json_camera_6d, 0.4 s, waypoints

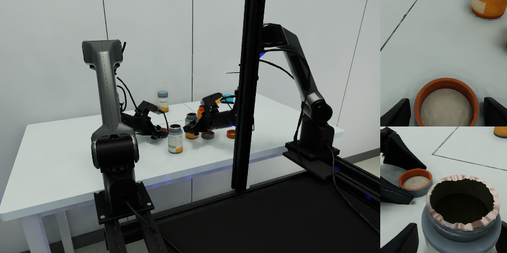R 8 -2 1007, -69 15 71, 65 -31 69, 64. L -118 21 1046, 65 26 71, 65 30 -70, 62. Camera 446, 0 -92 -40
{"right": {"position": [0.008, -0.002, 1.007], "rotation": [-0.325, -0.938, -0.121, 0.648, -0.314, 0.694], "gripper": 0.064}, "left": {"position": [-0.118, 0.021, 1.046], "rotation": [0.394, -0.919, -0.027, 0.648, 0.298, -0.701], "gripper": 0.062}}

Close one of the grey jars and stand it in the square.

{"right": {"position": [0.008, -0.002, 1.008], "rotation": [-0.322, -0.940, -0.114, 0.649, -0.307, 0.696], "gripper": 0.042}, "left": {"position": [-0.116, 0.020, 1.046], "rotation": [0.389, -0.921, -0.027, 0.649, 0.295, -0.701], "gripper": 0.041}}
